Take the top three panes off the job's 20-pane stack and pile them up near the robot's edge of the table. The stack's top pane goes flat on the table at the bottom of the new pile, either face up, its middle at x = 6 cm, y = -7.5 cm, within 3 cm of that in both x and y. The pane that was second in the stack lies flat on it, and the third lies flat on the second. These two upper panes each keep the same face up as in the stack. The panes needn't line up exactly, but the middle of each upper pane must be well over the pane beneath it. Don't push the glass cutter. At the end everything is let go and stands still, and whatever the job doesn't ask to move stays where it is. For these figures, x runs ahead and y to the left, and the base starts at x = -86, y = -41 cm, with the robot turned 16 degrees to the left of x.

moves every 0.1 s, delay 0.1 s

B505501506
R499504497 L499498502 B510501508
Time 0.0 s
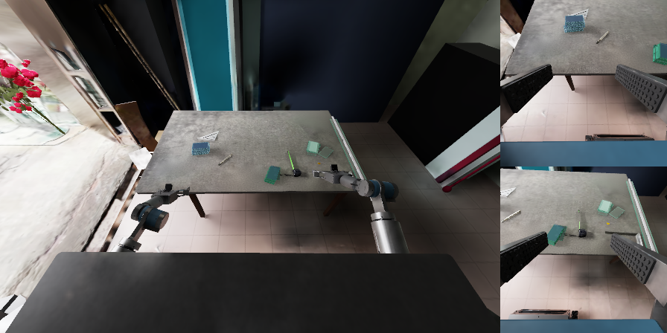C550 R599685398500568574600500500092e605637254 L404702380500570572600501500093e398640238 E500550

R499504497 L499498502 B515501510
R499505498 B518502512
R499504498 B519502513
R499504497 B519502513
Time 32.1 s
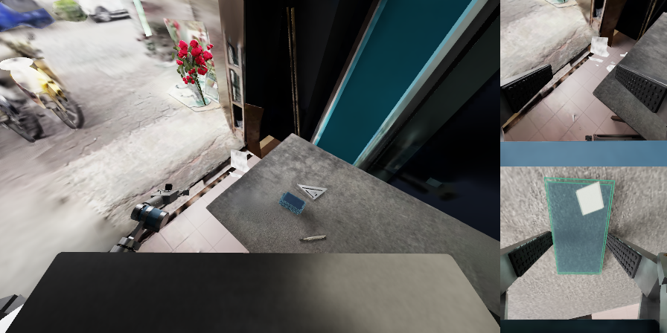C550 R614791288501600499546498411082e599639244 L404702380500570572600501500093e398640238 E500550

hold
hold
R500500500501500500512
R500500500501500500512
R499500499500500500509
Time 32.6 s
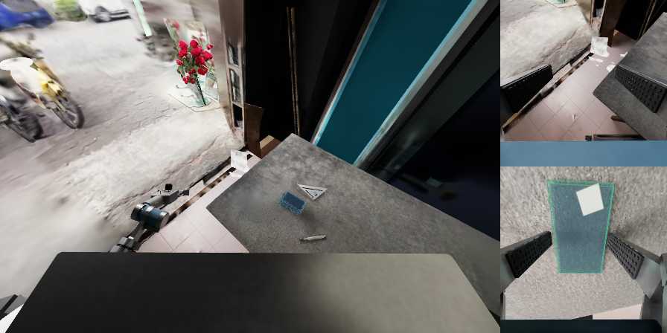C550 R614791289501600500546499411087e599639244 L404702380500570572600501500093e398640238 E500550

hold
hold
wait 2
R500493500
R500487500
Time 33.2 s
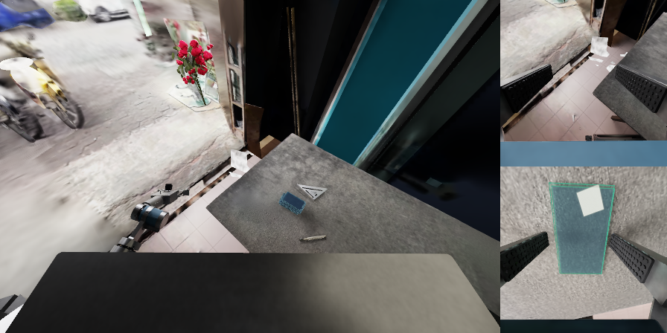C550 R615790290501600500546500411091e599639243 L404702380500570572600501500093e398640238 E500550

R501489500
R499496499
hold
hold
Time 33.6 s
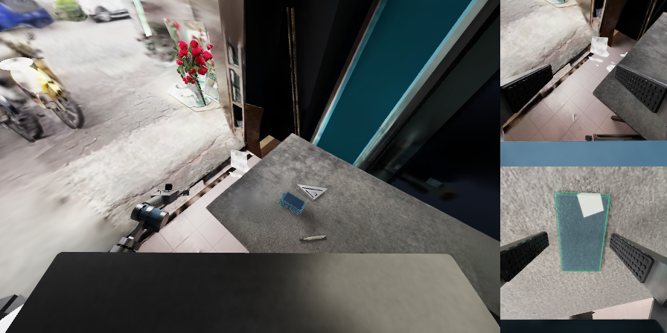C550 R615787290502600500546500411091e597639239 L404702380500570572600501500093e398640238 E500550

hold
R503500492499501501500e501500494
R514499471499502501500e504500478
R527495447499503500500e507498457
R537489429499504500500e509494442
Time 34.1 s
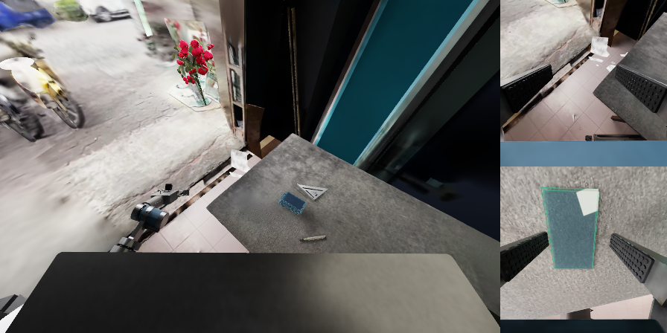C550 R618787282500600500544500410091e598639232 L404702381500570572600501500093e398640238 E500550

R545481418e512487433
R546471418e513480431
R543464427500499500500e512475436
R536462437501497500500e511472443
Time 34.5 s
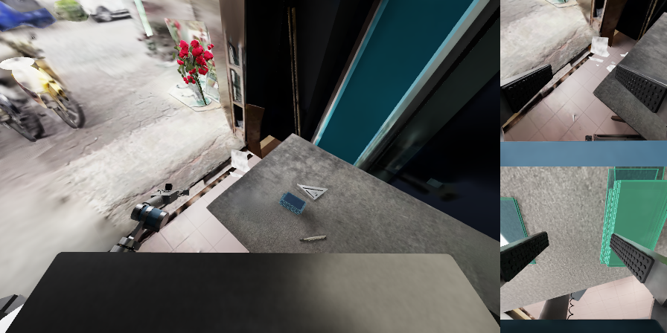C550 R636777250500600499542499409091e602633206 L404702381500570572600501500093e398640238 E500550

R526466455501497499500e508475456
R516477475e505483474
R506492489e502494491
R501498499
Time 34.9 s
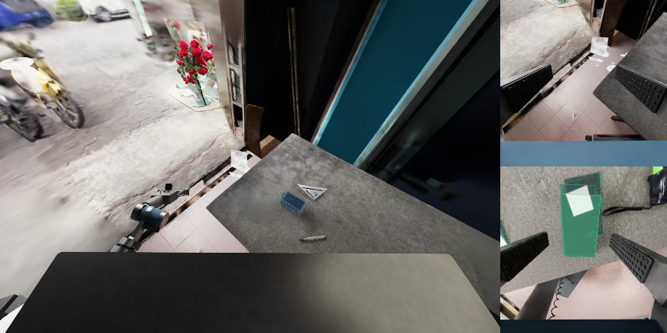C550 R646766233501600500545499411091e605625189 L404702380500570572600501500093e398640238 E500550

hold
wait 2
R501504500e502501503
R502516501e504506510
R502528502e506510519
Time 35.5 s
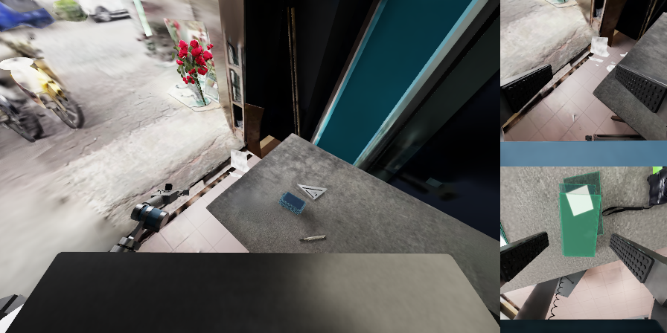C550 R646767232501600500545499411091e605625190 L404702380500570572600501500093e398640238 E500550

R501533502e507512524
R500533502e507512525
R499527502e506510522
R500516502e504506515
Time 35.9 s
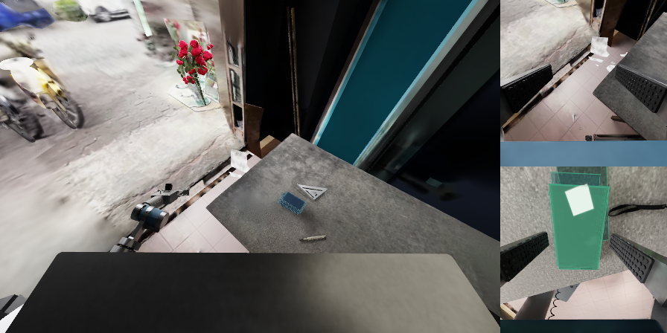C550 R646781233501600500546499411091e608630199 L404702381500570572600501500093e398640238 E500550

R501506502e502502506
hold
hold
hold
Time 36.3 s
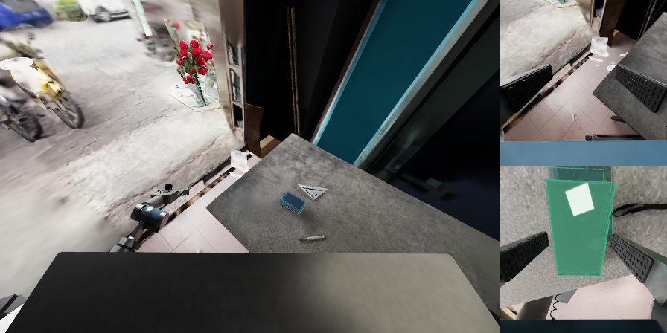C550 R646783233501600500545500411091e609631202 L404702381500570572600501500093e398640238 E500550

hold
R500499500500500500489
R500499500500500500489
R500500499500500500491
hold
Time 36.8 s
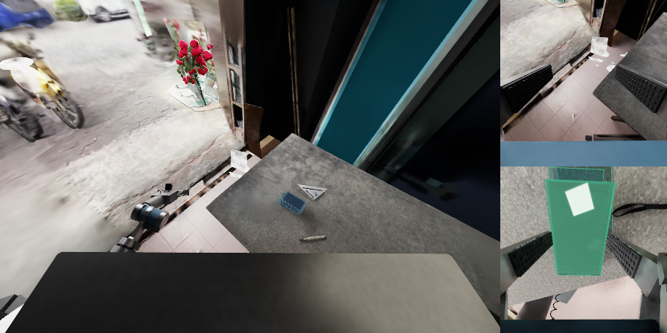C550 R646783233501600500545500411082e609631202 L404702381500570572600501500093e398640238 E500550

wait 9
R500494500
R500488500
R499486498
R499486498
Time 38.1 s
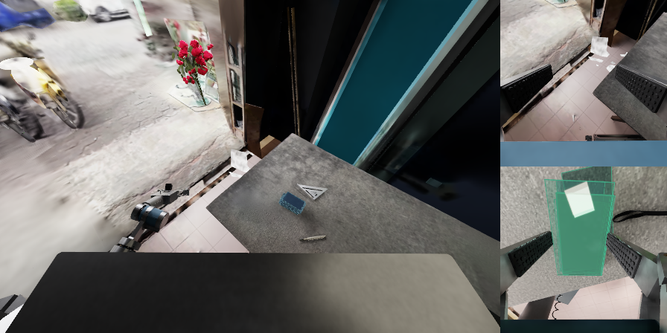C550 R648780236502600501545500411082e609630200 L404702380500570572600501500093e398640238 E500550

R500486499
R500492499
R500498499
hold
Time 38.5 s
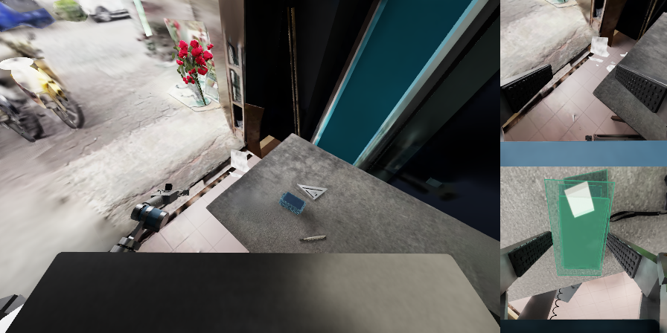C550 R648776235501600501545500411082e608629197 L404702380500570572600501500093e398640238 E500550

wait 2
R493502507e498502504
R477507526500500502500e493509515
R460510549499500504500e486516530
R450509568499500503500e481519542
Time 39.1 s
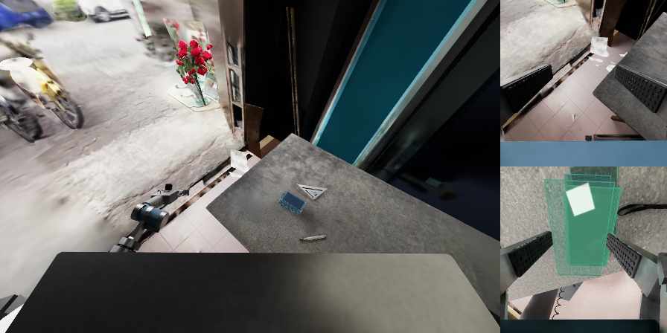C550 R641778241500600499545500411082e605631201 L404702380500570572600501500093e398640238 E500550

R447504580e477518548
R453497586500498499500e477515551
R463491582501498497500e480510549
R474488567501499497500e483506540
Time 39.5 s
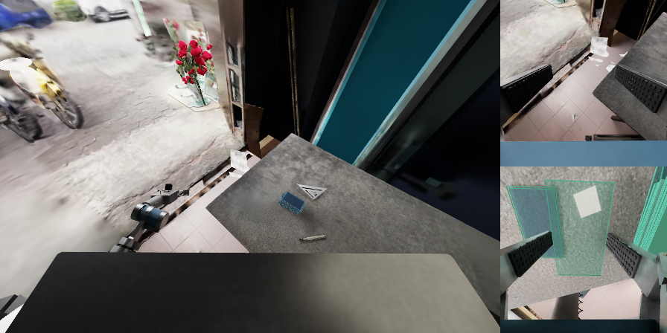C550 R621778274499600499545500411082e597638220 L404702380500570572600501500093e398640238 E500550

R485491542e490502525
R494496517e496500510
R499499503
hold
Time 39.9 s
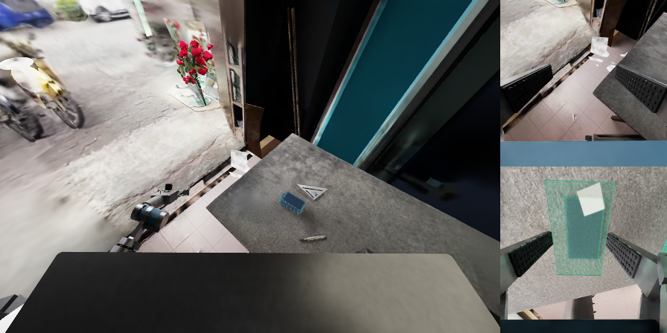C550 R614775291500600500545500411082e593639231 L404702380500570572600501500093e398640238 E500550

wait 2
R501503500e500500501
R502514500e504500508
R502524501e508500517
R501528501e510500522
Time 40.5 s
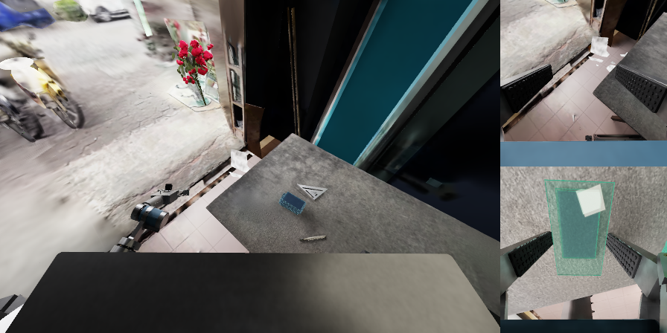C550 R614780288500600499545499411082e594639233 L404702380500570572600501500093e398640238 E500550

R501525502e511499522
R500520501e509499519
R499512502e505499512
R500504501e501500503
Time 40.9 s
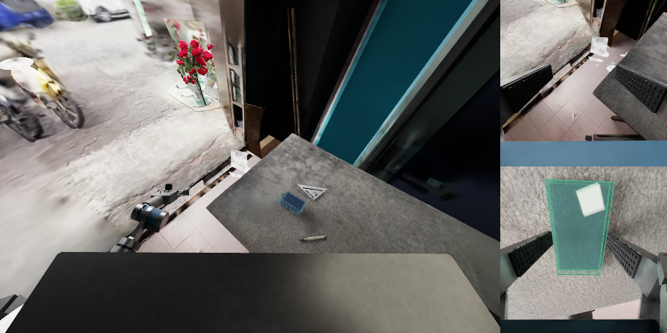C550 R614790288500600499545499411082e598639242 L404702381500570572600501500093e398640238 E500550

hold
hold
hold
hold
R500499500500500499511
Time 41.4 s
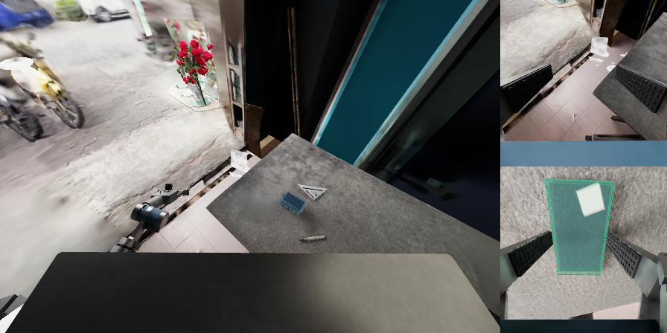C550 R614791288500600499545499411082e599639243 L404702381500570572600501500093e398640238 E500550

R500499501501500499511
R499500500500500500509
hold
hold
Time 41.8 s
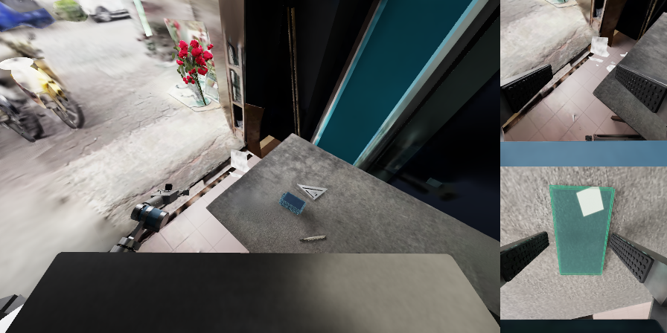C550 R615791289501600500545499411091e599639243 L404702381500570572600501500093e398640238 E500550

hold
hold
R500494500
R500488500
R499486498
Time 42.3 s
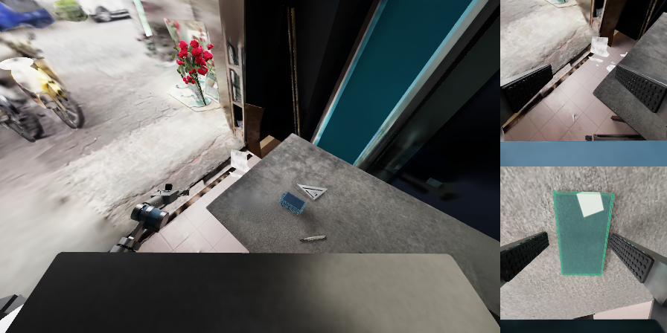C550 R616788291502600500545499411091e597639241 L404702381500570572600501500093e398640238 E500550

R500486500
R499487499
R499487499
R499487499
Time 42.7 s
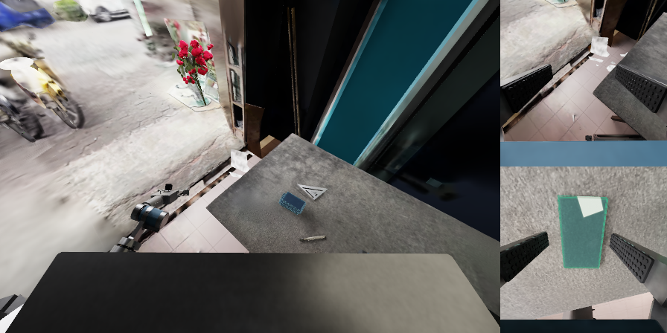C550 R616783290502600500545499411091e595639236 L404702380500570572600501500093e398640238 E500550

R500487499
R500487499
R499486500
R499486500
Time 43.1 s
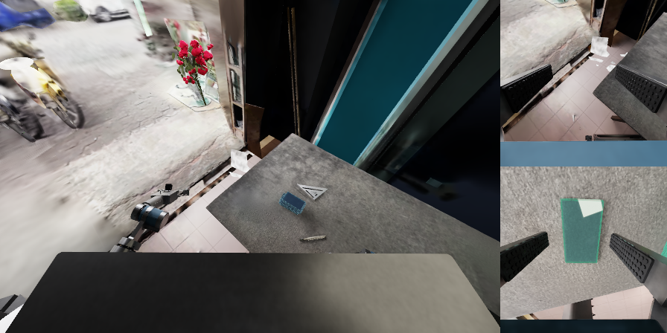C550 R616777290502600500545499411091e593639232 L404702380500570572600501500093e398640238 E500550

R499487499
R499493499
hold
hold
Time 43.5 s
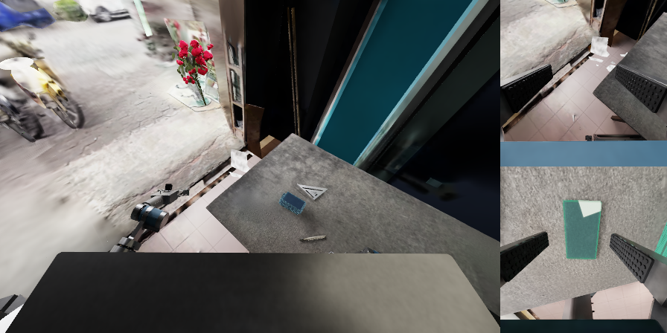C550 R616773290502600500545499411091e592639229 L404702380500570572600501500093e398640238 E500550

hold
hold
hold
hold
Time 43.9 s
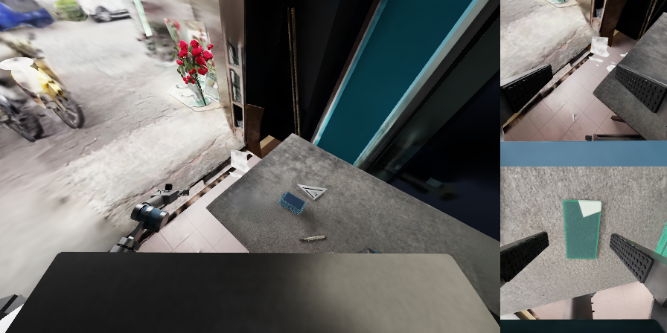C550 R616773290502600500545499411091e592639229 L404702380500570572600501500093e398640238 E500550

hold
hold
hold
hold
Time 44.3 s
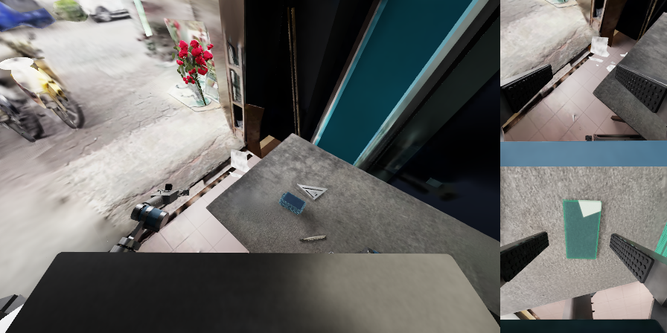C550 R616773290502600500545499411091e592639229 L404702380500570572600501500093e398640238 E500550

hold
hold
hold
hold
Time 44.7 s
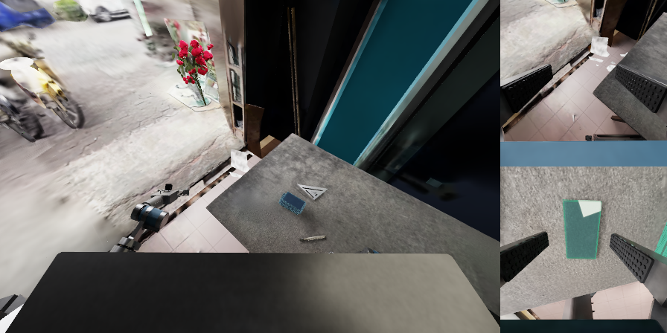C550 R616773290502600500545499411091e592639229 L404702380500570572600501500093e398640238 E500550

done
